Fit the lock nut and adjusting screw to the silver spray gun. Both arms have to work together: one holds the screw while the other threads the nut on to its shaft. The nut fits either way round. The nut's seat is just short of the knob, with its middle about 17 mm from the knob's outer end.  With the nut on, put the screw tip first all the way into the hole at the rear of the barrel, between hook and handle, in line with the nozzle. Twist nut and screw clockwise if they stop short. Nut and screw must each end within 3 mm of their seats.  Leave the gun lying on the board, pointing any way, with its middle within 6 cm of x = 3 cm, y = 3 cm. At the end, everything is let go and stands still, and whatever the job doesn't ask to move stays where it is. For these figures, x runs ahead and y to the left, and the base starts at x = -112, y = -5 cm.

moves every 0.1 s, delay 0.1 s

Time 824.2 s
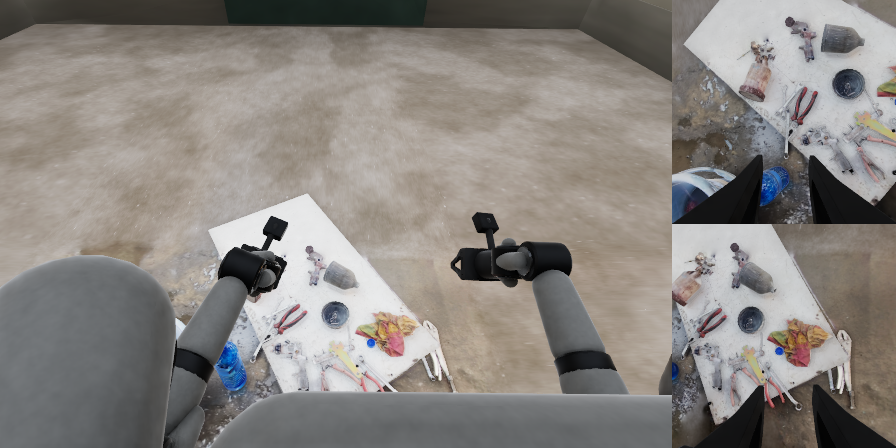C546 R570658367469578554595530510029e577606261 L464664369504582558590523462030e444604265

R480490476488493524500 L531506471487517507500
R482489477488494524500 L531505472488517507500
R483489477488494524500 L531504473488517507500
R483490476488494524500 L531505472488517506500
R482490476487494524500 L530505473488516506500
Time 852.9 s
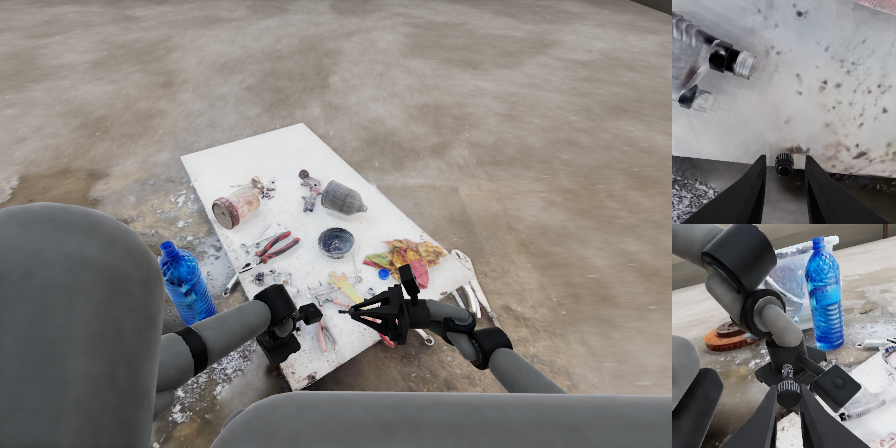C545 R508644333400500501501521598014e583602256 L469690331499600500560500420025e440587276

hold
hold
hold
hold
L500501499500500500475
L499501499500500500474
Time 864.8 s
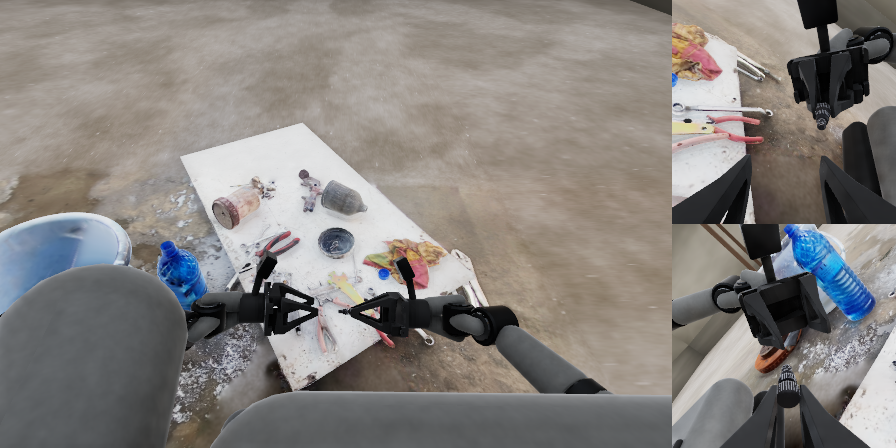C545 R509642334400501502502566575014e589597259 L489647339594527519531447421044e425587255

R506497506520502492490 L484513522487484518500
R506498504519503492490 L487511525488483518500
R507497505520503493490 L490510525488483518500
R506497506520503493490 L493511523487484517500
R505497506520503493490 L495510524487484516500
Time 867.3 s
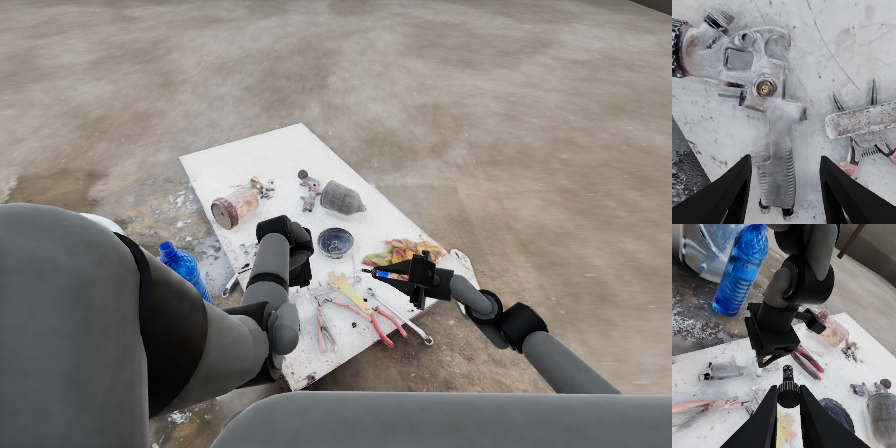C545 R519630347408520534521451585014e592598251 L474675368497599516598500519044e476590291

L498501499
hold
L499502499
hold
hold
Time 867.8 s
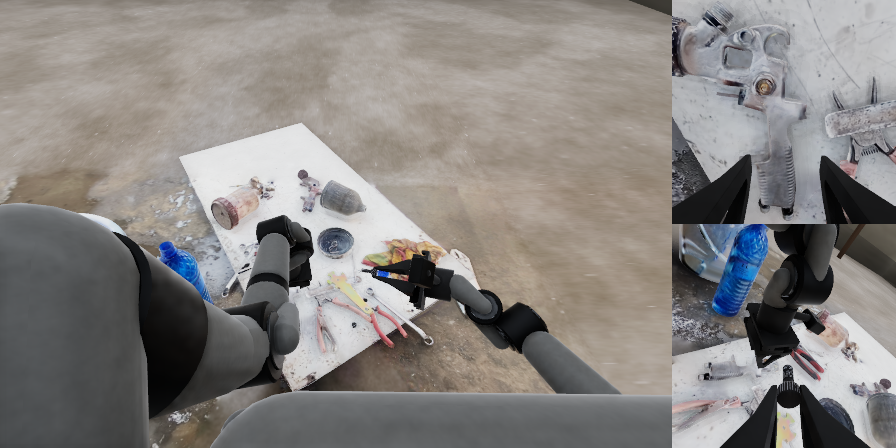C545 R519630347408520534521451585014e592598251 L473676368497599516598500519044e476590291

hold
hold
R511507493490496506490 L515499494499509501481
R522512486480491513490 L530497488497518501481
R530518483476489515490 L541498481496524501490
R530514485477489515490 L538499478495525502500e501511488
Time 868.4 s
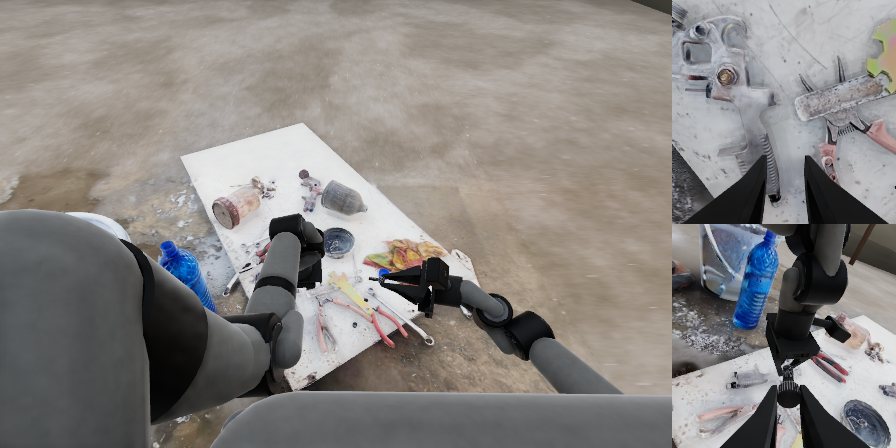C545 R527635342403512523519474595014e593597253 L485674365500599514600501498024e476592289

R527512484477489515490 L537499477495526502500e499506492
R527513484477489515490 L540498479495527502500
R527513486477489516490 L540497480495527501500
R526511487477490517490 L536496483496526502500
R515504494487494510490 L532504485496525502500
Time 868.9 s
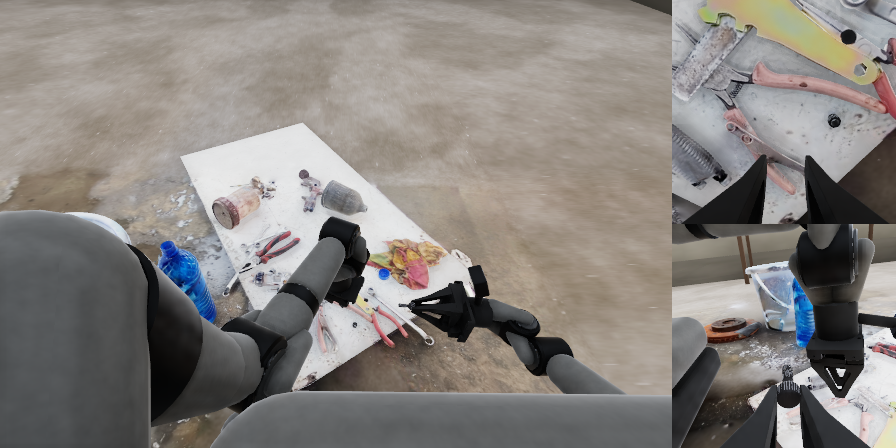C545 R539643332401489502500519598014e593596258 L506672354502600506588501452025e476591288

R505498501497499503490 L530513485495524502500
R501494505 L515519494498515501500
R502496504e505494509 L505518503500508501500
R502498503e504494509 L500511504501503501500
R504498503 L501503501
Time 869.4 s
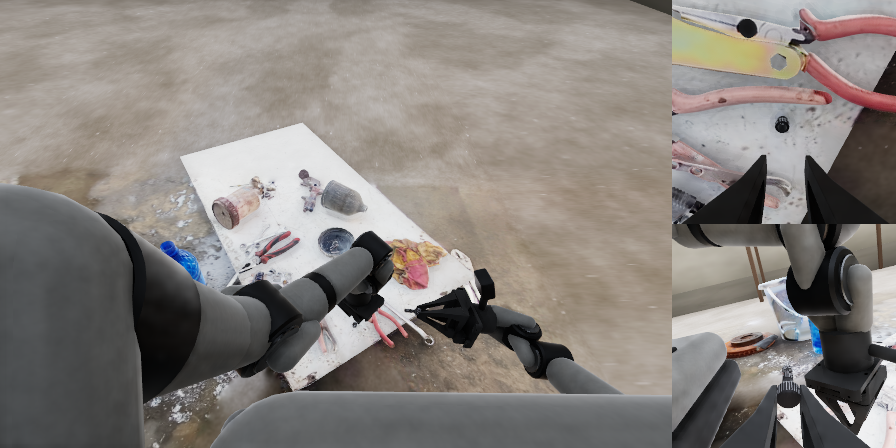C545 R540642332401486501498522598014e592595260 L512681348499600499574500432025e479585294

R503500502 L504500502
L502500501
hold
hold
hold
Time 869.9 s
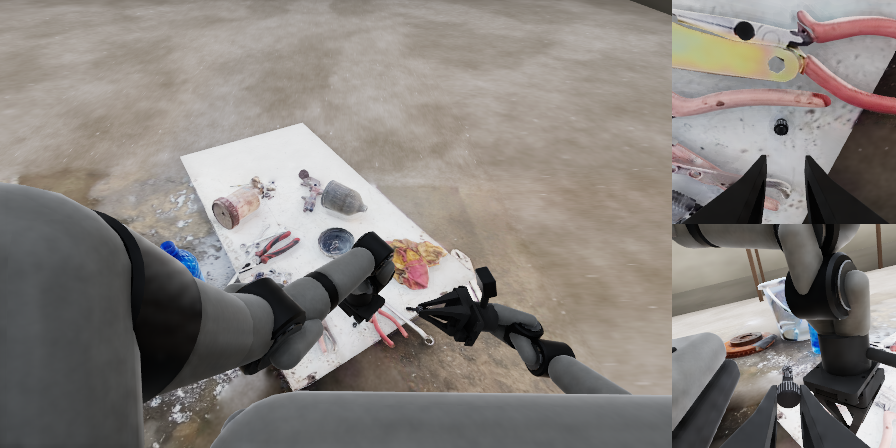C545 R541642333401486502499521598014e592595261 L514680349499600500574500432025e480584294

hold
hold
hold
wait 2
L500510502
L500517503
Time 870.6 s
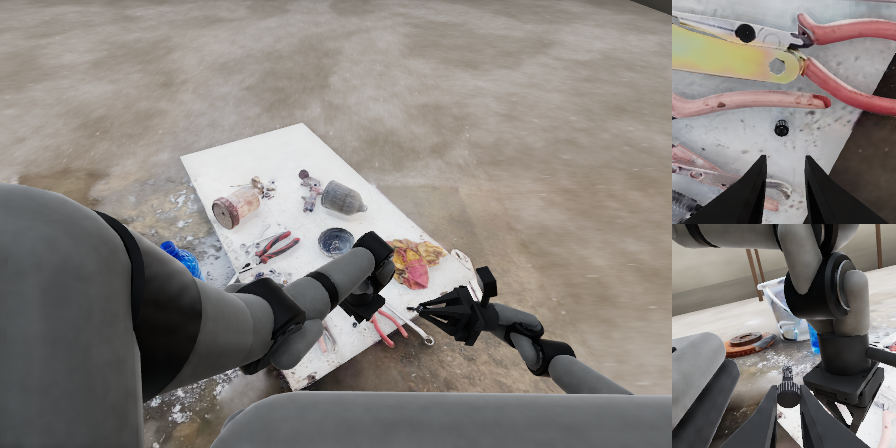C545 R541642333401486502499521598014e593594261 L514681350500600501573501432025e481583295

L499516502
L504510502
L505507503
L504508500
L503509498
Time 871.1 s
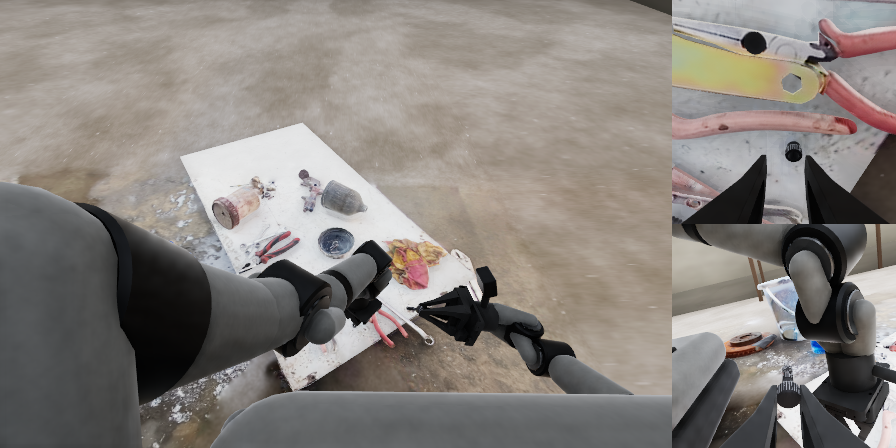C545 R541642333401486502499521598014e593594261 L512686352499600502574503433025e488580297

L504509494
L504509494
L503508498
L504507499
L506505496
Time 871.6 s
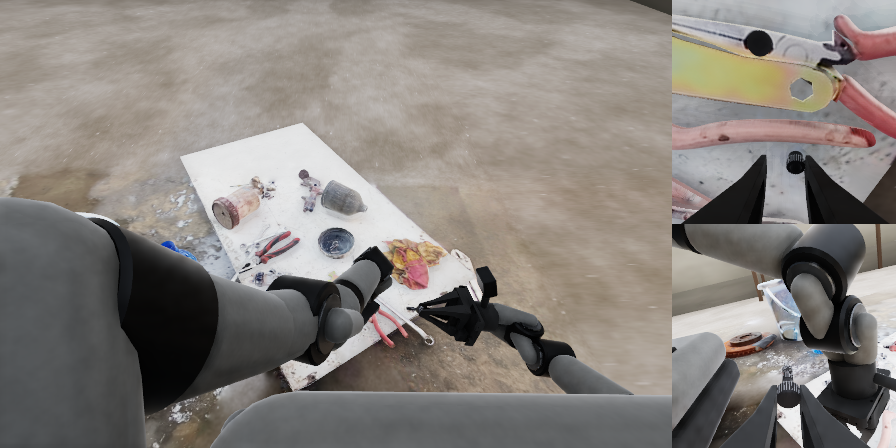C545 R541642333401486502499521598014e593594261 L512690352498600502574502432025e492583295

L506503496
L503501499
hold
L501501498
L501501498
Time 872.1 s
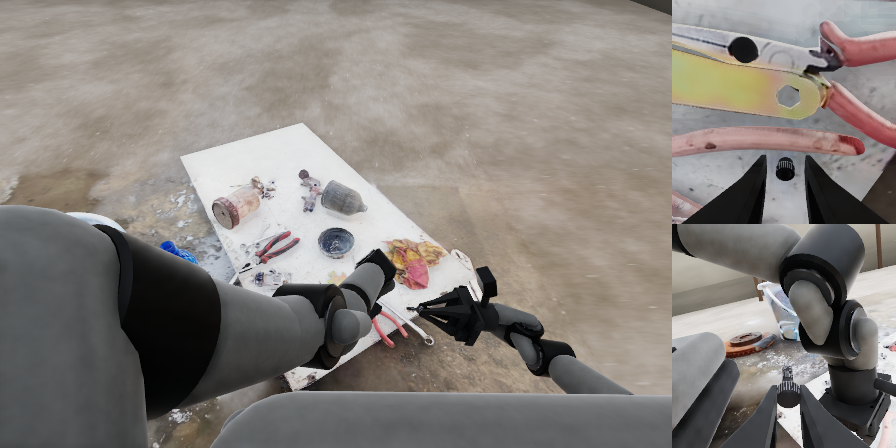C545 R541642333401486502499521598014e593594261 L514690351500600501574501432025e493584294

L500501498
L497501499
L498501499
hold
hold
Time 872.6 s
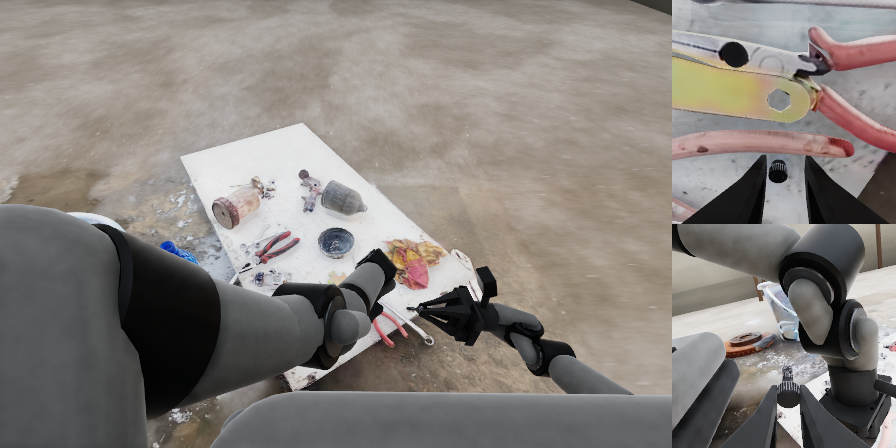C545 R541642333401486502499521598014e593594261 L514690351501600500573500432025e493583294

hold
hold
hold
L497502501
L494502501
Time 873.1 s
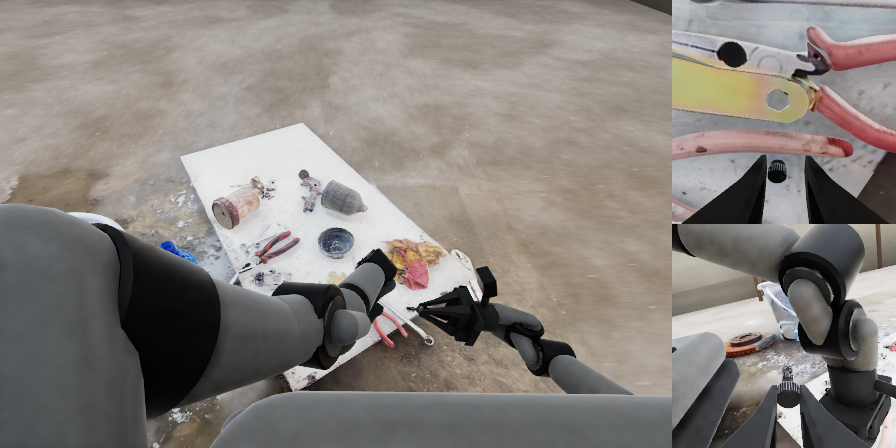C545 R541642333401486502499521598014e593594261 L513690351500600501573501432025e492583295

L494502501
L497501500
hold
hold
hold
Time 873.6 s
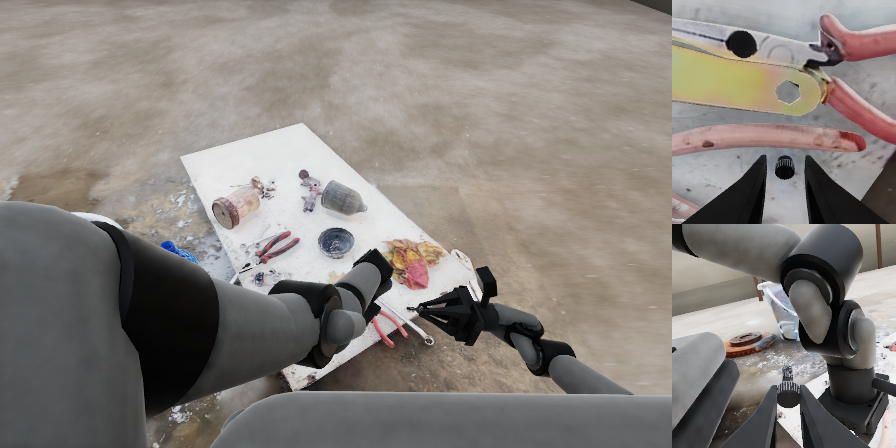C545 R541642333401486502499521598014e593594261 L513691351500600500573500432025e492583295

hold
hold
L500501500500500499475
L500501500500500499475
L499501501500500500488
L500501501500500500490
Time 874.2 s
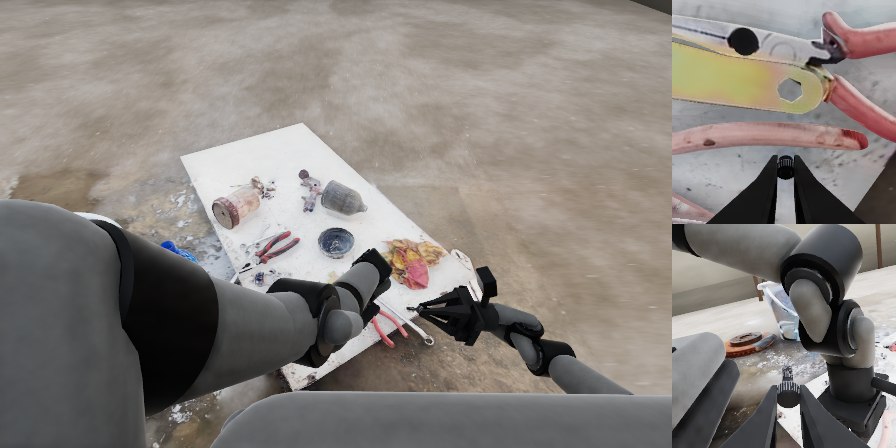C545 R541642333401486502499521598014e593594261 L511691351499600501573501432010e491583295

L502501500500500500490
L506501499500500499490
L503501499
hold
hold
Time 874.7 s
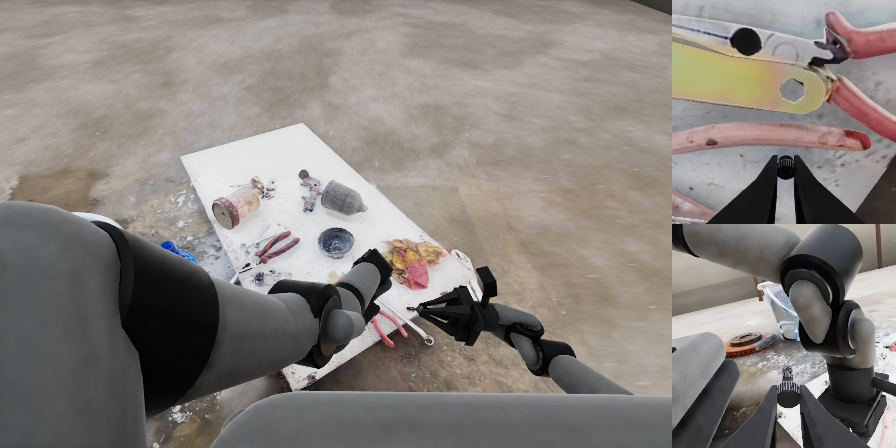C545 R541642333401486502499521598014e593594261 L513691351501600500574500432010e492583295

L497501500
L497501501
L498501500
hold
hold
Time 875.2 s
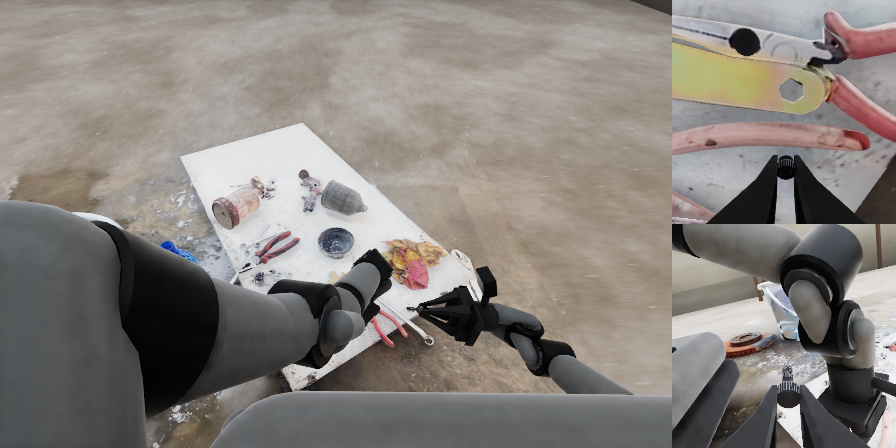C545 R541642333401486502499521598014e593594261 L513691351500600500574500432010e491583295

hold
hold
L502492501
L500490500
L493482504
L488469508499498500490e511439530
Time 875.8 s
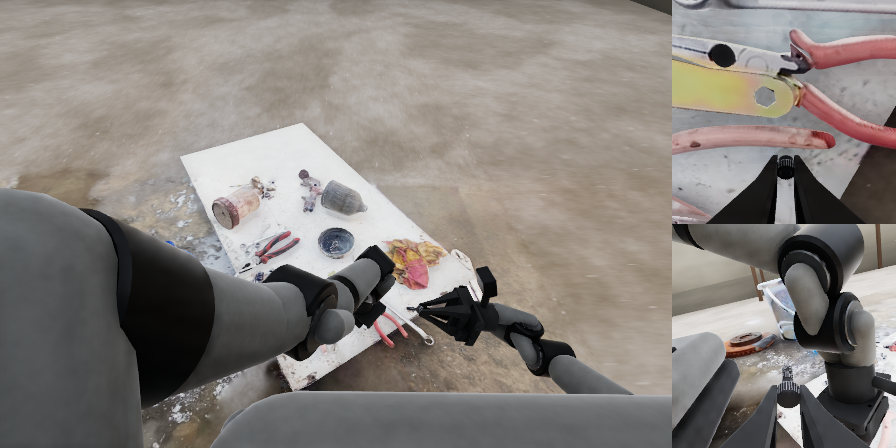C545 R541642333401486502499521598014e593594261 L515687350502600501573499432010e491575299

L489459510497496497490e531420531
L491445526500496495490e532424523
L508439534501498491490e522442512
L512450529500498491490
L502462521497497493490
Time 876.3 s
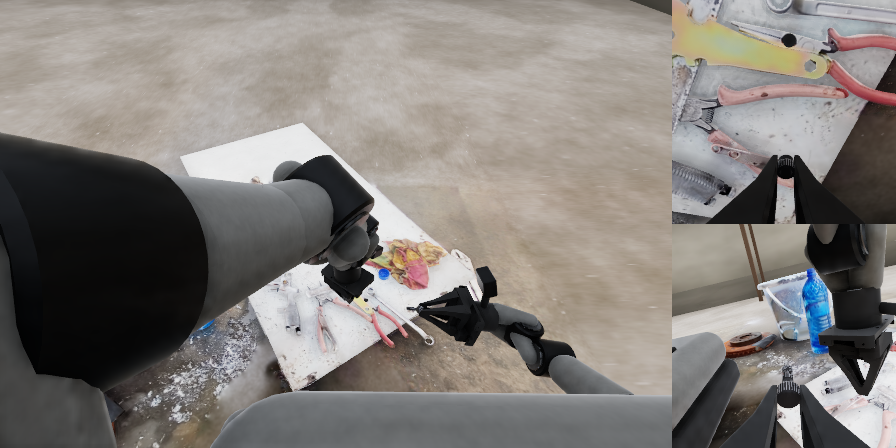C545 R541642333401486502499521598014e593594261 L511665358510599497576490436010e497551307

L498480510497498496490
L498493504
L502500499
L504501498
L504502497
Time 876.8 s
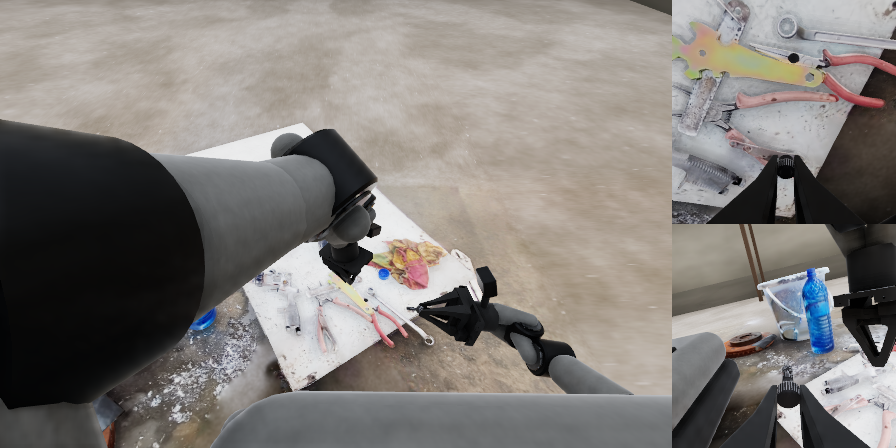C545 R541642333401486502499521598014e593594261 L509660361512599495577487437010e497547308

L503502497
L503501497
L502501499
hold
hold
hold
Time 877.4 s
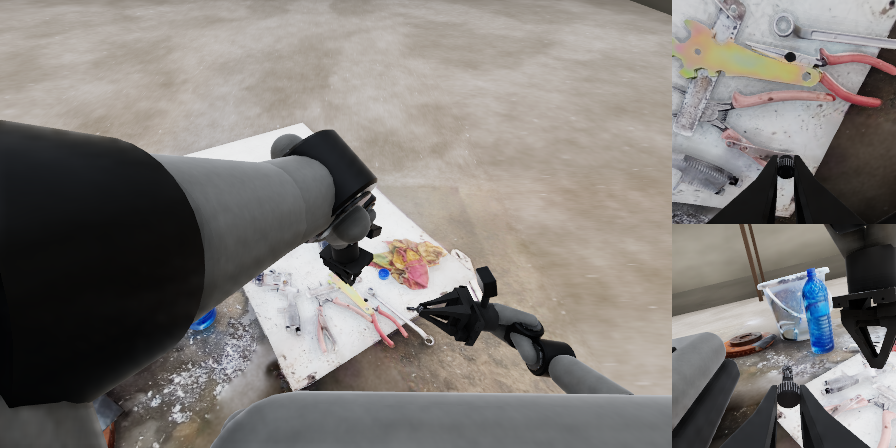C545 R541642333401486502499521598014e593594261 L510660361513599494577486438010e496547308

L502502499500499499490e500501500
L503505497498496497490e495506501
L504510495496493493490e487513502
L504515493494489489490e479520502
L502518491491486486490e472527501
L502518490490484483490e466532498
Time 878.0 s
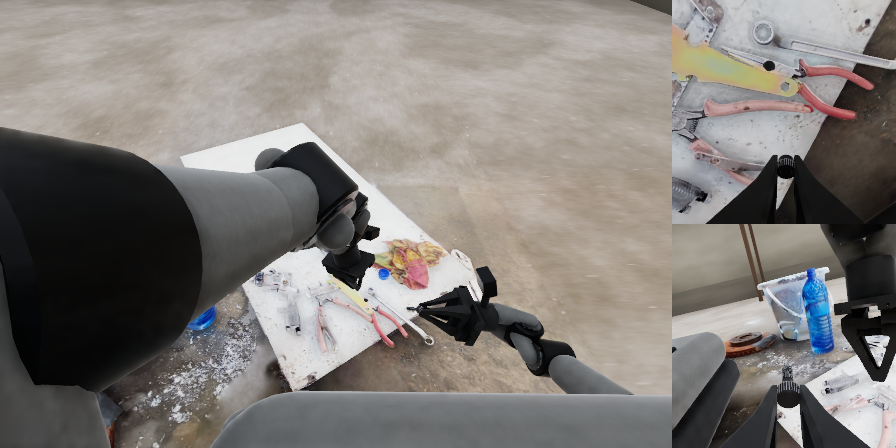C545 R541642333401486502499521598014e593594261 L515664358531595489581468451010e489554308

L499517490490482481490e463535495
L494514488489481480490e460536491
L490509489488482480490e457538486
L486503490489483479490e455538481
L482499489491484478490e454536476
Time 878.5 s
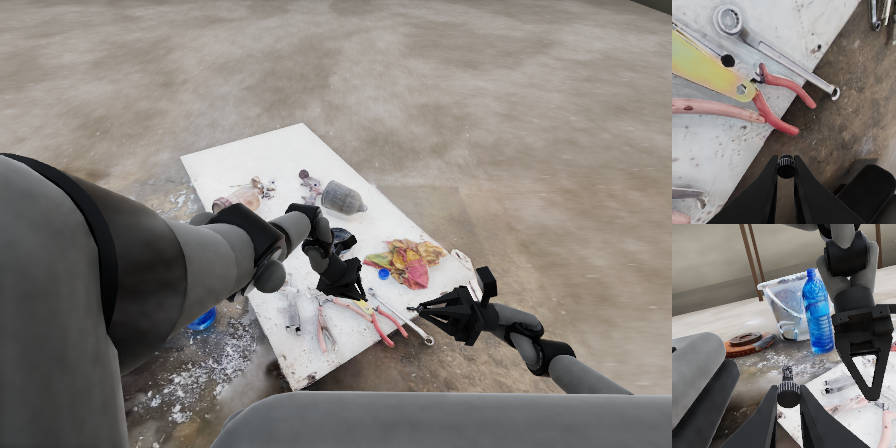C545 R541642333401486502499521598014e593594261 L517666355568573489571431486010e470570303

L478493485491485478490e454533471
L473488483491486480490e455530467
L472482482493489481490e458525466
L473478479494492482490e461520465
L475476475495494483490e465516465
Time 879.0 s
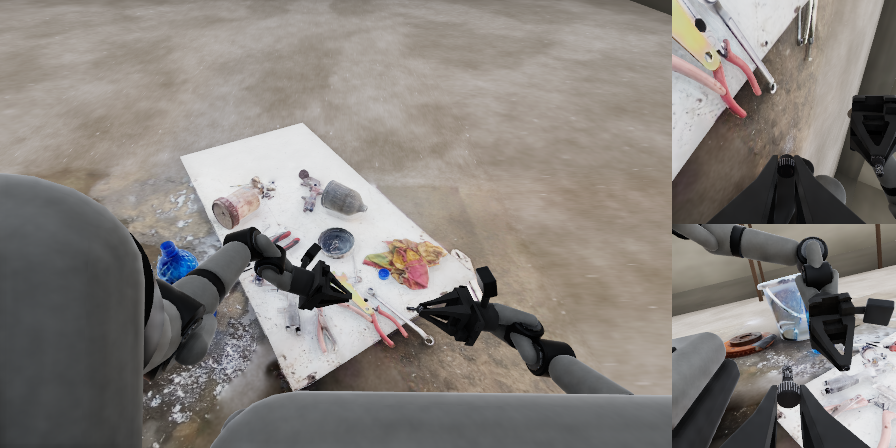C545 R541642333401486502499521598014e593594261 L507656348592540498540409509010e450583289

L477475473495496485490e468512466
L480476473496498487490e473508470
L483477475497500489490e477505474
L488480478497501491490e482503479
L491486482498501494490e487501484
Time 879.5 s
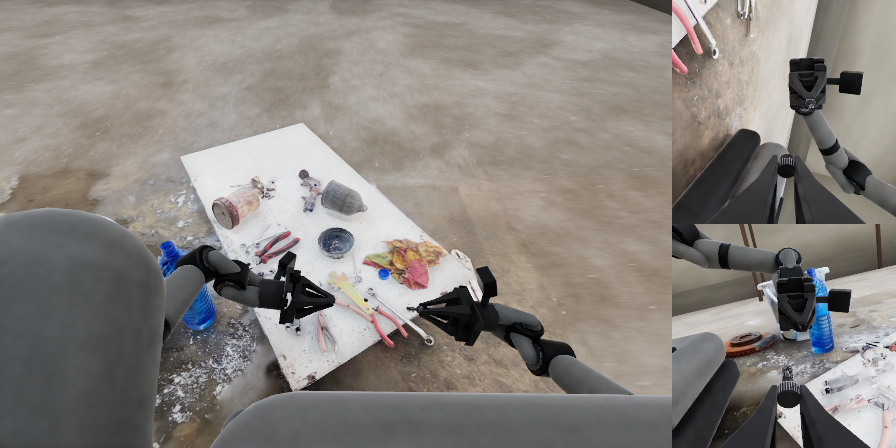C545 R541642333401486502499521598014e593594261 L499642337599517500517403516010e437587276

L495493489499500497490e492501490
L497499494e496501495
L498502498
L499502499
L499502499
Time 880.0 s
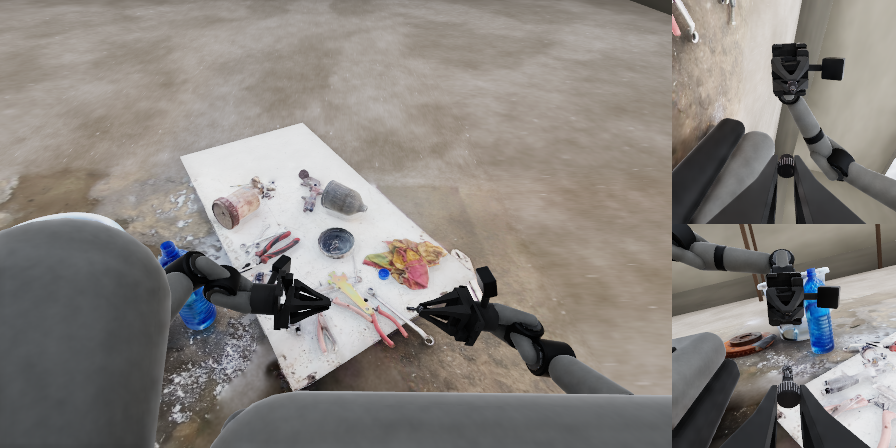C545 R541642333401486502499521598014e593594261 L498639334599513500512402517010e435588272

L499502499
L498503499
L499503499
L499502500
hold
R485500500
R470500500
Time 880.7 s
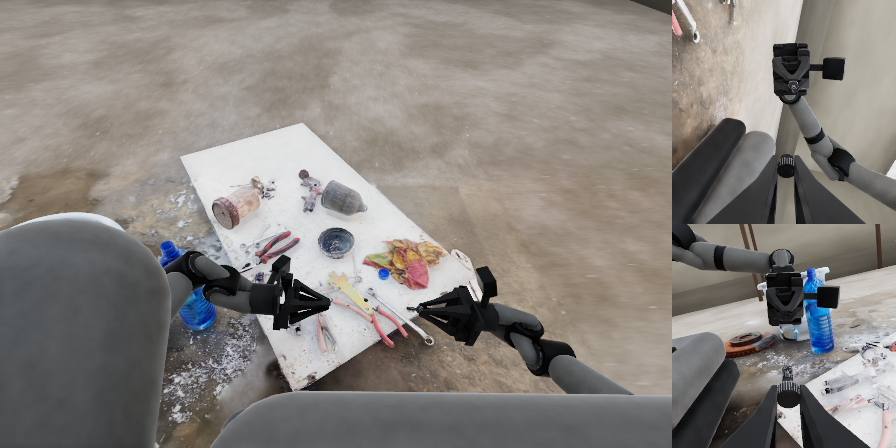C545 R539641334401486503500521598014e592595261 L498639334599513500513402517010e434587272

R464500497
R464501498
R463501499
R462501498
R474500498
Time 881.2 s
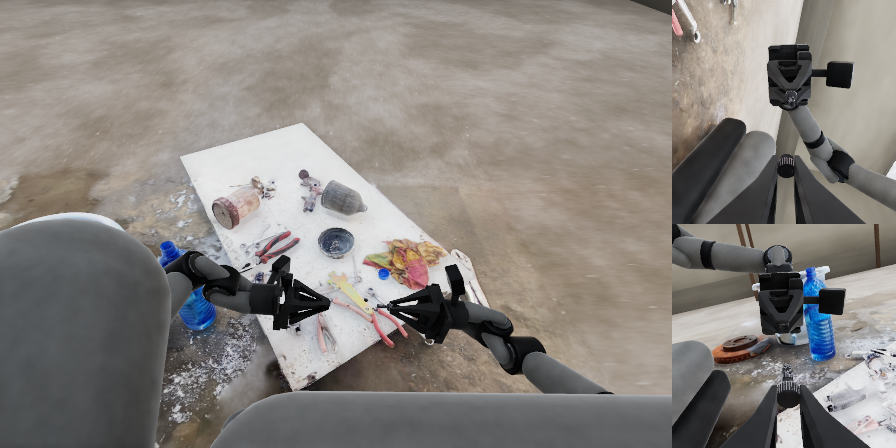C545 R523641334401486503500520598014e589596261 L498639334599513500513402517010e434587272

R480501498
R481502498
R479501497
R481500498
R486501499
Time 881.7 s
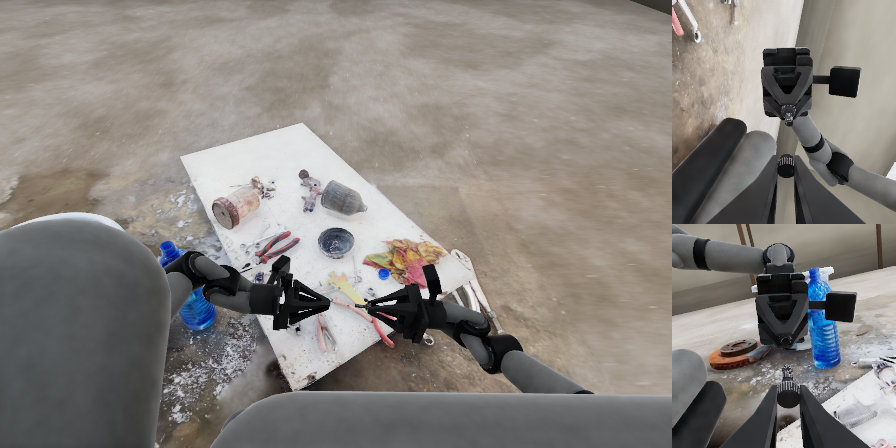C545 R515641334401486503500520598014e586598262 L498639334599513500513402517010e434587272

R490501498
R491501498
R490501498
R489501498
R488500498
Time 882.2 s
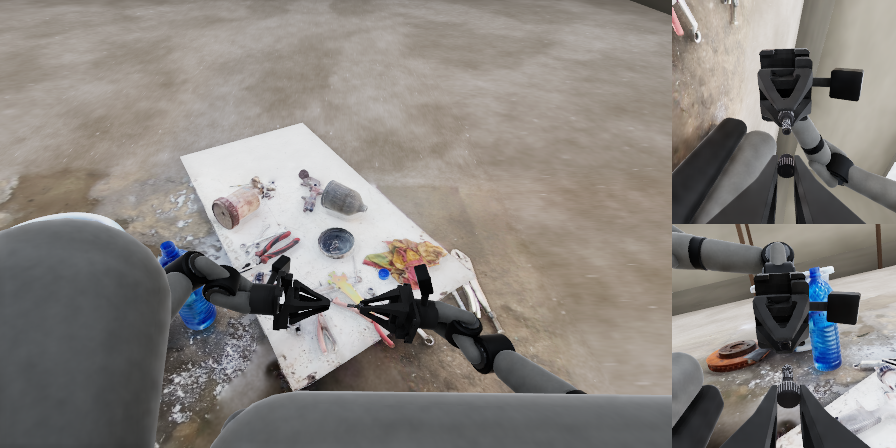C545 R512641334401486503500521598014e585598262 L498639334599513500513402517010e434587272

R490501499
R492501498
R495501498
R497502498
R497502498
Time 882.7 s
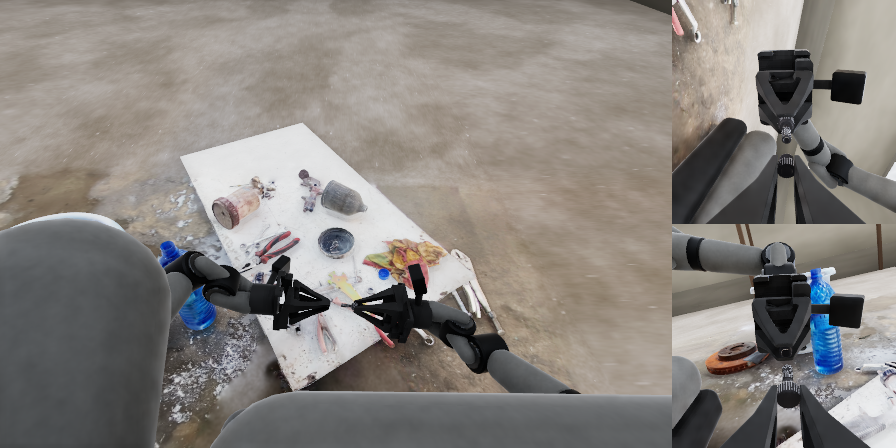C545 R510641334401486503500521598014e584599262 L498639334599513500513402517010e434587272

R498502498
R498502498
R498501499
R498501499
hold
hold
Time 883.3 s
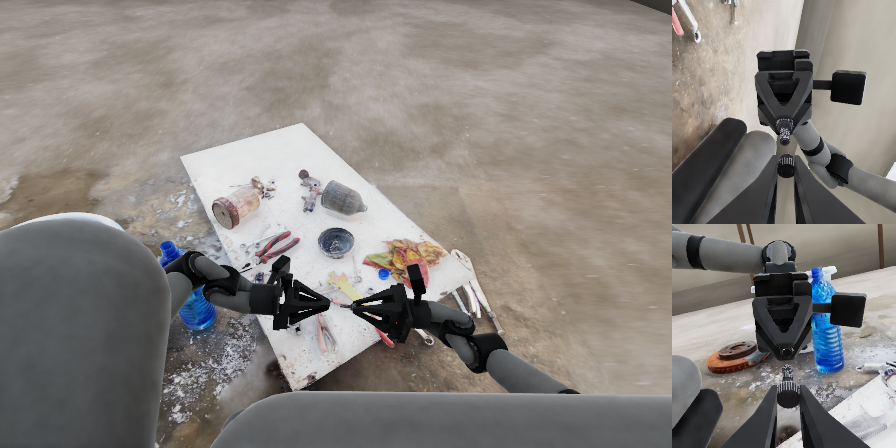C545 R509641334401486502499521598014e584599263 L498639334599513500513402517010e434587272

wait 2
L503502500
L506502499
L506502500
L509500500e498494506
L510499501e497492508
L506500502
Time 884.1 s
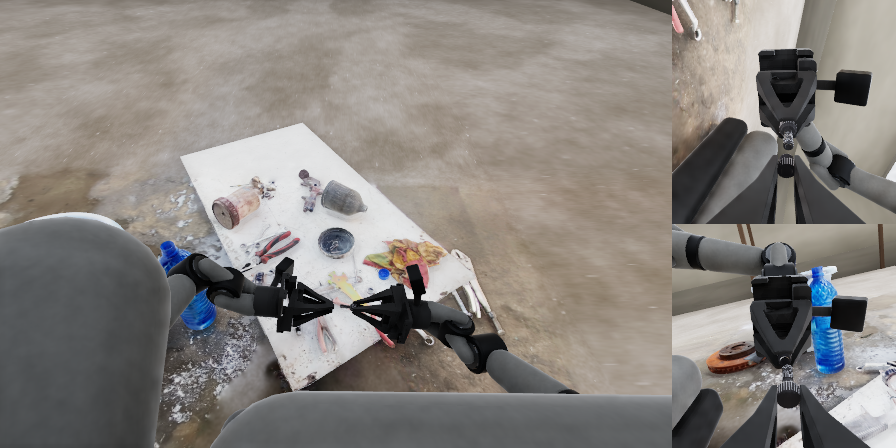C545 R509641334401486502499521598014e584599262 L502640332599513498513402518010e434587273

L498500505
L499499503
L500499503
L501499503
L501499503
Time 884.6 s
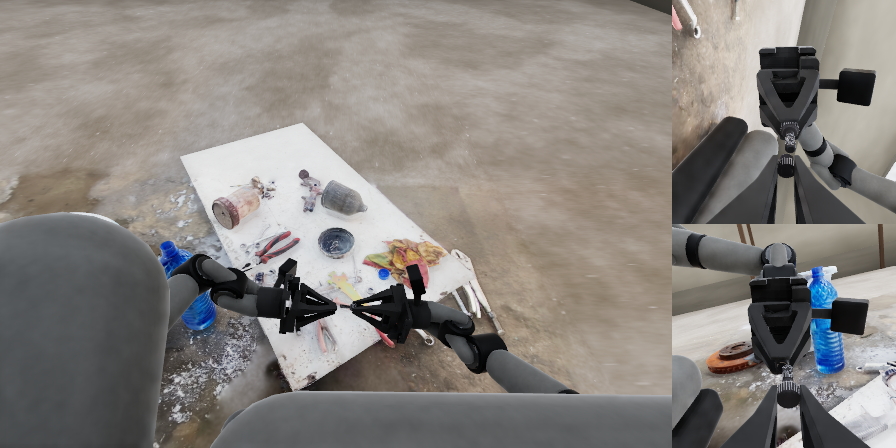C545 R509641334401486502499521598014e584599262 L501640333599514499514402517010e434586273

L500499502
hold
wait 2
L502501502
L504501502
L506502501
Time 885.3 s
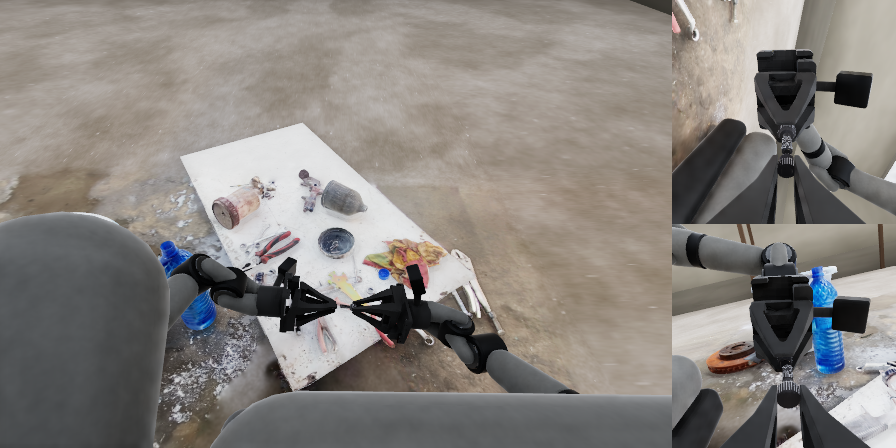C545 R509641334401486502499521598014e584599262 L501640334599514499514403517010e434586274

L508501501e501497506
L508501500e500496506
L506501499
L503502500
L504502500
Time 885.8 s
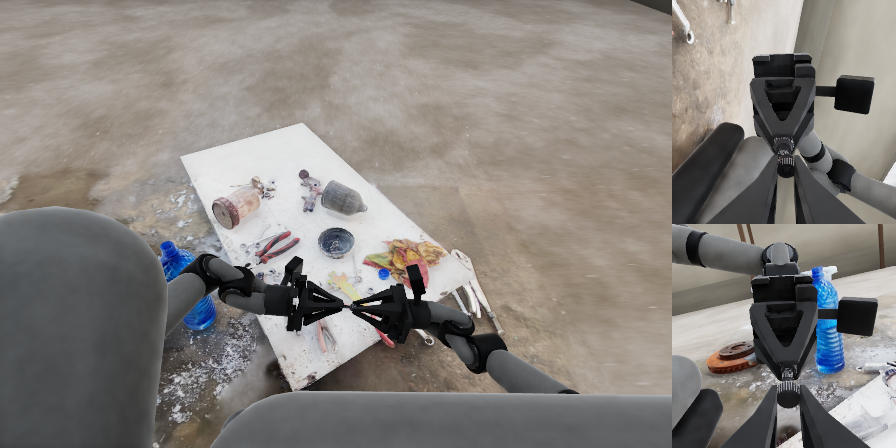C545 R509641334401486502499521598014e584599262 L505640334599514500513402517010e434585275

L505502500
L506502499
L508502498
L509502498e502499504
L508501499e502498505
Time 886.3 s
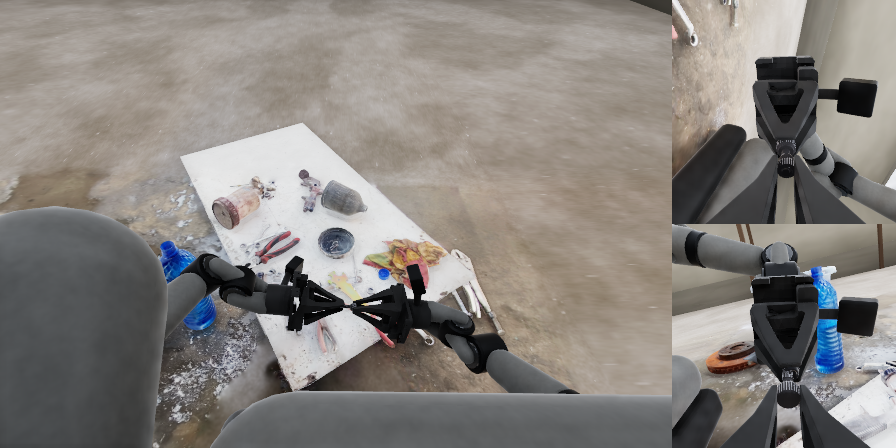C545 R509641334401486503500521598014e584599262 L506641334599514500514402517010e435585275

L504501500
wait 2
L504501500
L507502500
R500500499494498501490 L507501500513502499490
R499500499488497501490 L506501500527504499490
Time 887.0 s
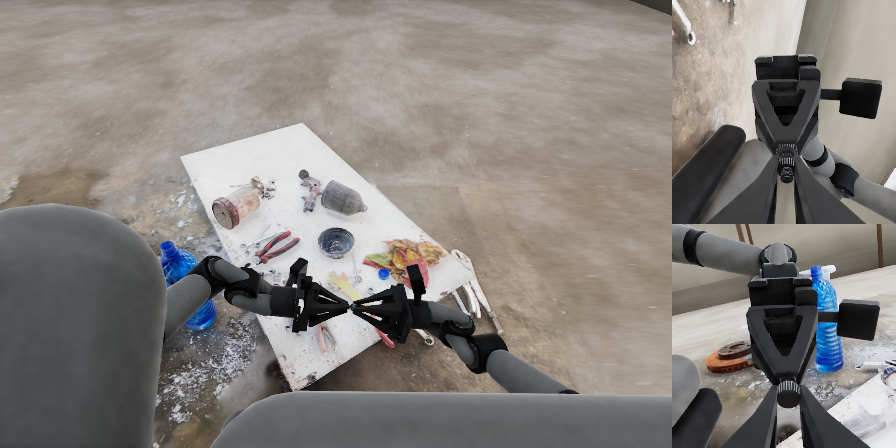C545 R510642334401487504500524597014e585598263 L508641334599515500515402511010e434584275

R497499497485496501490 L503500499533505499490
R496499496485496500490 L502501498532505499490
R497500495485497501490 L502502497533505499490
R497500495485497501490 L502502497533505500490
R496500495484497501490 L502502497532506500490
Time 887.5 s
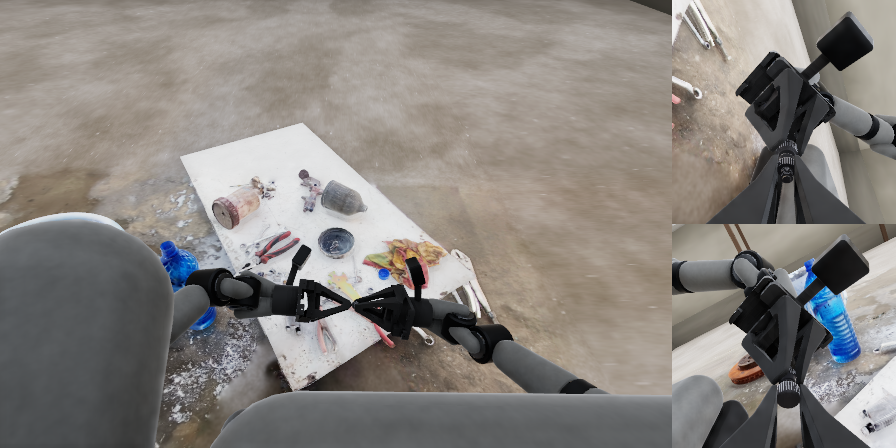C545 R510641335401486503496549587014e588596264 L508641335599513500512412453010e430585268

R496500496484496500490 L502502497532506500490
R497499497485496501490 L503501498533505500490
R497499497485497501490 L503501497533505499490
R497499497490498501490 L502501497518503499490
R497500497497499500490 L503502498504501500490
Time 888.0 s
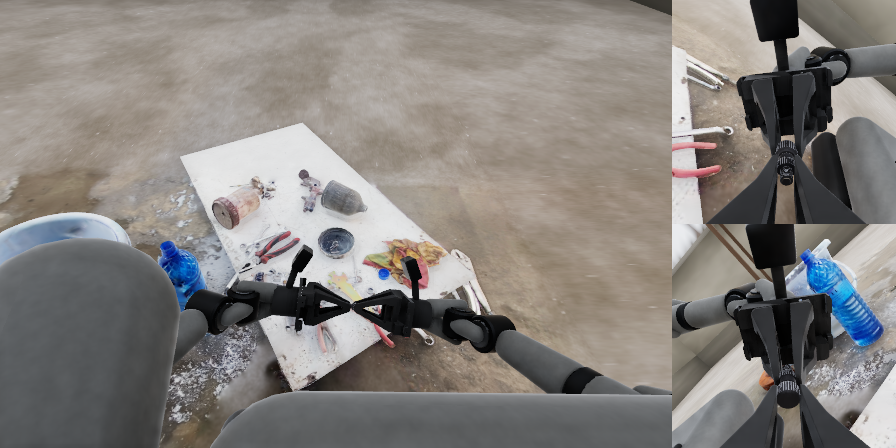C545 R510642334401486502492569572014e589593266 L508642334599513498506447415010e429587263

R498499499 L504501499
R498499499 L503501499
R498499499 L503501500
R498499499 L503501500
R497499500 L503501500
R497499500 L502501500
R497499499
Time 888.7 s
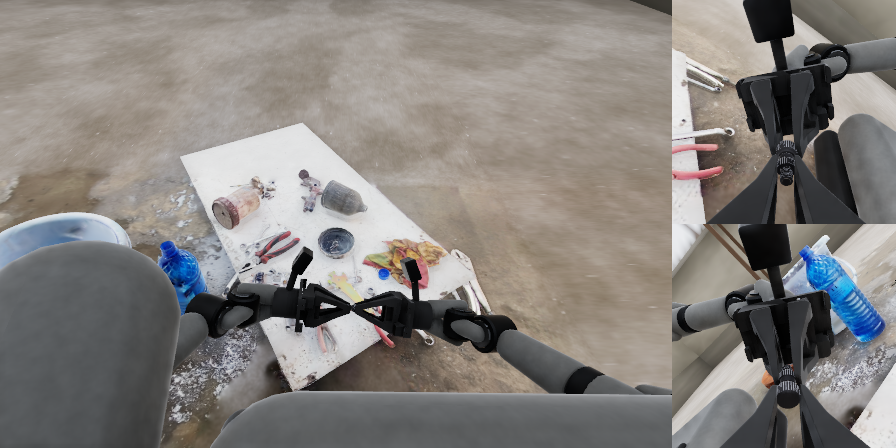C545 R510642334401487503493569572014e590593267 L508642334599513498506447415010e430588262

R497499499 L502501500
R497499499
R497499499
R497499499
R497499499
R497499499
R497499499
R497499499
R497499499490498501490 L502500500511501500490
R497499499480497501490 L502500500520503500490
R497499497486497501490 L502500499514502499490
R497500498496498500490 L503501499504501499490
R497501497 L502502499
R497501497 L501502499
